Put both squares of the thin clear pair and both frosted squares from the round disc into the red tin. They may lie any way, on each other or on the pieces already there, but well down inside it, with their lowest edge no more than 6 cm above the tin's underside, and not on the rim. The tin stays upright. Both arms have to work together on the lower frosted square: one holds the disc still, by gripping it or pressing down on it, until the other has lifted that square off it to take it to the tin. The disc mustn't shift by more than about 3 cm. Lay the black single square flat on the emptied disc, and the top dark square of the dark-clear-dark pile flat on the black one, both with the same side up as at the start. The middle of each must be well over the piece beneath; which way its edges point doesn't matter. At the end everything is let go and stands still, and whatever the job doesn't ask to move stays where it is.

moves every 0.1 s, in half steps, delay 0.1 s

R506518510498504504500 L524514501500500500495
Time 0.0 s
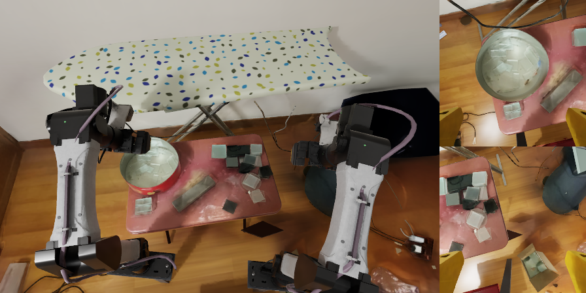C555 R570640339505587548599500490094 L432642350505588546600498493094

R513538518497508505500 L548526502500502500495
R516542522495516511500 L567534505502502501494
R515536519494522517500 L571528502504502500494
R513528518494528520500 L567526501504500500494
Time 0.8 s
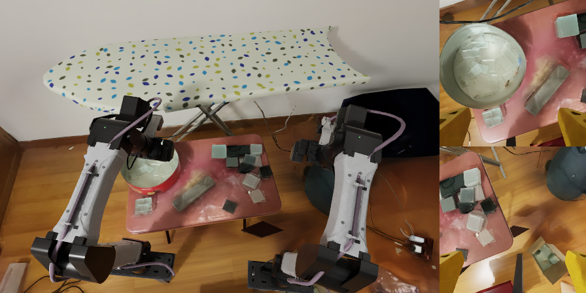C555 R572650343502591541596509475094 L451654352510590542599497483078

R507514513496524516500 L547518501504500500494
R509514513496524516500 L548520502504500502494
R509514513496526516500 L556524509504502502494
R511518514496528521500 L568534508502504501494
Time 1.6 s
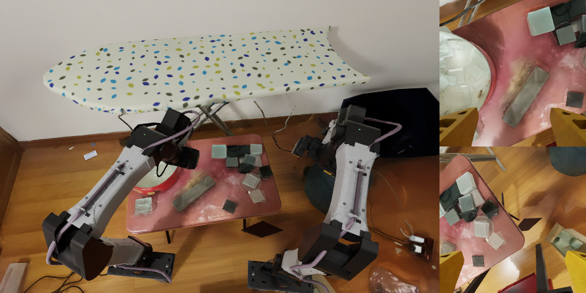C555 R574657346496594533586521453094 L472664352514590542596498473065

R510512516496524516500 L550532508
R510510516499524515500 L551530506501502503500
R510504516499526515500 L558530509502504501500
R511508517497528519500 L571536510502506501500
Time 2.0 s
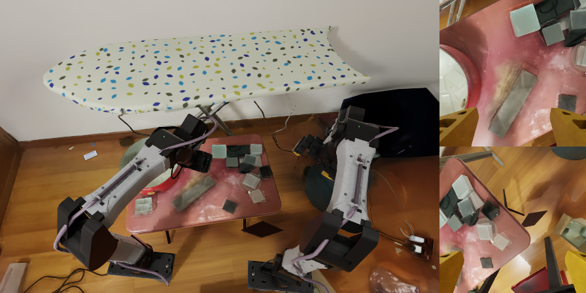C555 R575661347492595529578525442094 L482670353516590540595498468065

R511506517499524515500 L553530507
R511504519499524515500 L553530507502504501500
R511502519501526516500 L561530509504504502500
R513506522498528517500 L572538508502508501500
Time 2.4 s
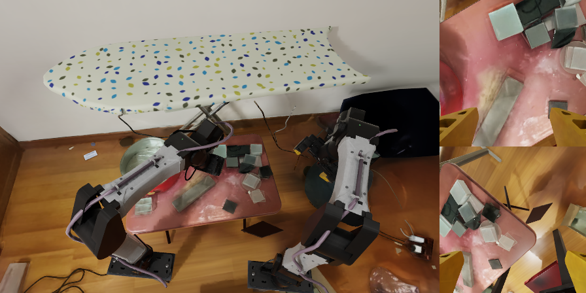C555 R576665348487596526568527432094 L492676354518591539593497463065

R512502520500524513500 L554528508
R511500522500524513500 L557518511503504499500
R511500522501526516500 L569516515505506498500
R515506523500528518500 L586520517506508496500
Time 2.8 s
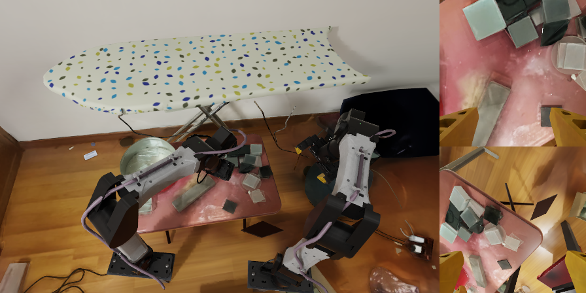C555 R577668350483596524557529424094 L501684353517592535591498459065

R512502520500524513500 L568508517506506496500
R513502522500524513500 L568506517507504495500
R514502525500526513500 L577506521508506493500
R516506526498528517500 L591514520507508495500
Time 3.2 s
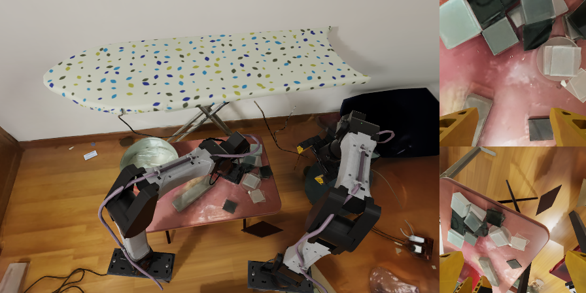C555 R578671351478595522546530416094 L511690354519592533589499454064

R515502523500524513500 L569510515506506496500
R514502525502524514500 L571512516507506495500
R514502525502526514500 L576512519508506493500
R515506528500528518500 L589520519507506495500
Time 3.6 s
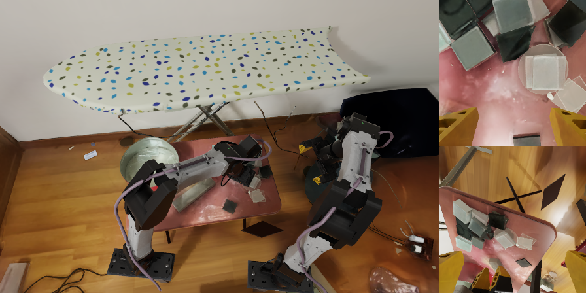C555 R579674353473594520533529410094 L521696355520593532586499449064

R514502525500524513500 L568514512505504496500
R517508529499528515500 L565520513505502496500
R519512532499534520500 L568522517508500493500
R519508528501530516500 L559514517508500493500
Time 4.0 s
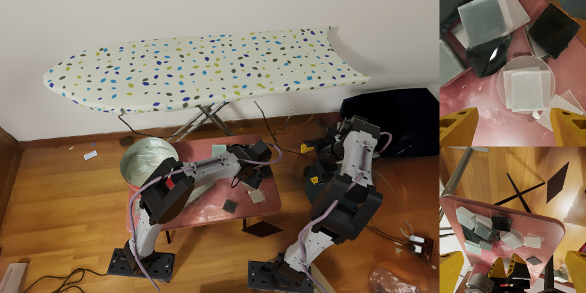C555 R580678354468593520519527406094 L531703356521593531584499446064

R519512528496532521500 L537504507505498496500
R518514531495536522500 L523486512507496495500
R520524535494542526500 L521476515508496493500
R518524534494542526500 L520478513507498495500
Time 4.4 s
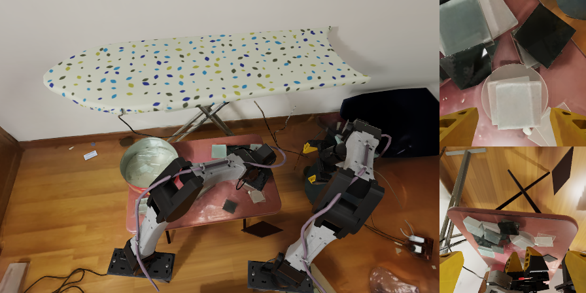C555 R582682357462590521501523403094 L534707356521593530584498445064

R517514529495534522500 L520478513507498495500
R514510525499524515500 L515484510506498496500
R516506526503516508500 L507494504
R516504526504512505500 L504500502
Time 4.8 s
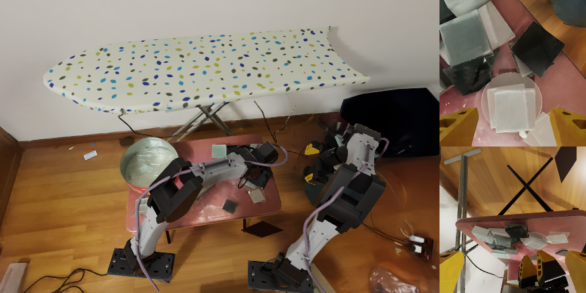C555 R583687359456587522484517403094 L536704357523592533584498446064

R518506523503510504500
R518506523504508502500
R519506523505508503500
R519504523506508501500
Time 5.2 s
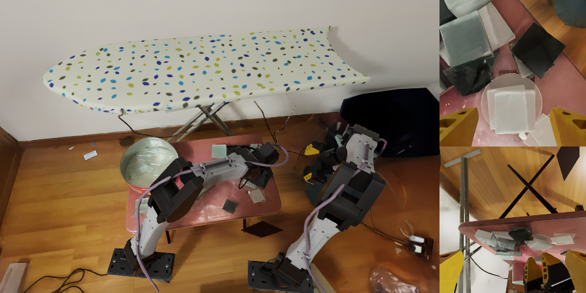C555 R584690361455586522481515403094 L536704357523591534584499446064

R517500520506506501500
R514496516504504500500
R513494514
R513492514504504500500
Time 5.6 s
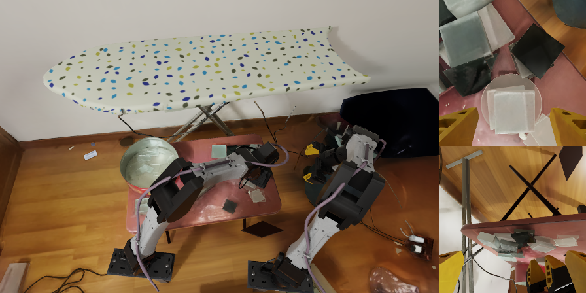C555 R585691362455586523479515403094 L536704357523591534584499446064

R513492514504504500500
R513490514504504500500
R509494509
R504496505
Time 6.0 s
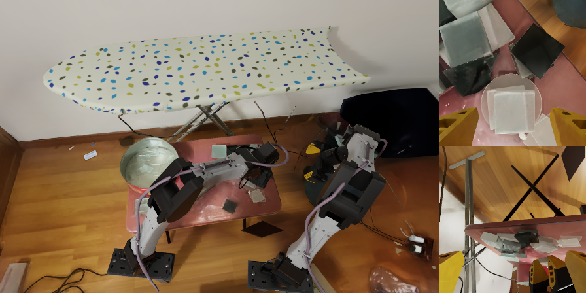C555 R586690363455586525478516404094 L536704357523591534584499446064

hold
hold
hold
hold
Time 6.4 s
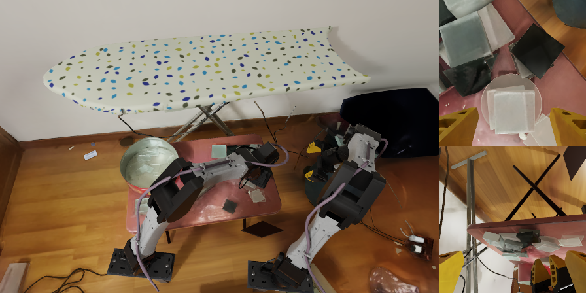C555 R586690364455585526477517404094 L536704357523591534584499446064

hold
L504508497497496501500
L506514492496492503500
L504514493496494503500
L497510492498494504500
L492504498
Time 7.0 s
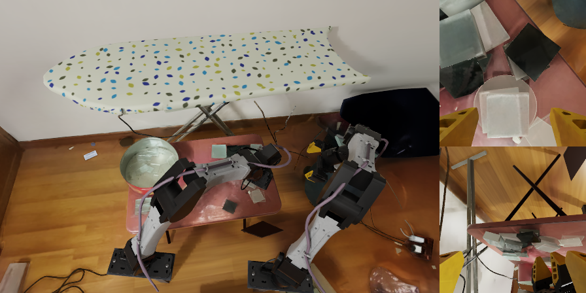C555 R586690364455585526477517404094 L538705357523592533585498448064

L491502500
L492506498
L492512498497498505500
L491520495495500506500
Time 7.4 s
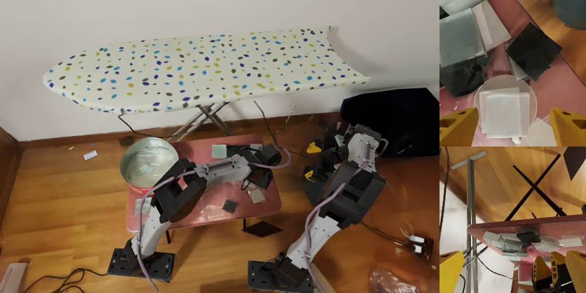C555 R586690364455585526477517404094 L538705357522592534586498449064

L491524495495500506500
L491524495495500504500
L493520496497500505500
L491522495497500505500
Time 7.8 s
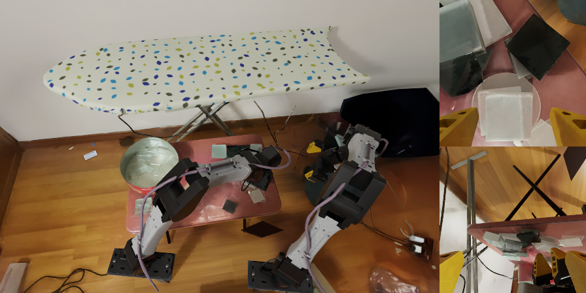C555 R586690364455585526477517404094 L538708356520592532586499449064

L491524495495500504500
L491524495495500504500
L491518495
L493516496
